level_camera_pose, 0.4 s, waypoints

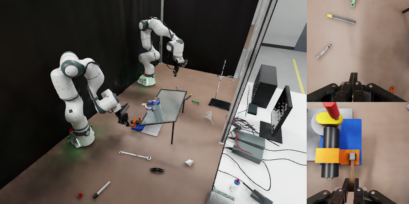R -224 1053 1095, 46 87 -18, -35 -1 -94, 13. L 226 841 1594, -4 100 4, -45 1 -89, 1. Camera 1122, 0 60 80, 100 0 0
R444763524546587482465499406013 L556710648496600504455501411001

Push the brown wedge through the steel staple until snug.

R447763523549585481465500406000 L556710648496600504455502411000
